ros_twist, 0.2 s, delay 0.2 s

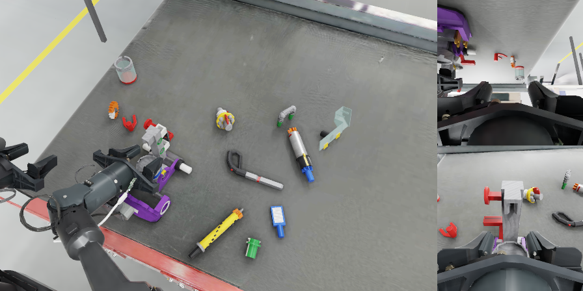R 385 78 119, 85 -15 -50, -17 -99 0, 43. L 284 274 176, 82 -3 -57, 4 100 0, 53. Camera 131 -195 760, 46 17 -87, 35 -94 0

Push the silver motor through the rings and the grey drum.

right_twist: {linear: {x: -0.080, y: -0.036, z: 0.082}, angular: {x: 0.01, y: -0.03, z: 0.12}}
right_gripper: {position: 0.056}
left_twist: {linear: {x: 0.000, y: 0.000, z: 0.000}, angular: {x: 0.00, y: 0.00, z: 0.00}}
left_gripper: {position: 0.054}
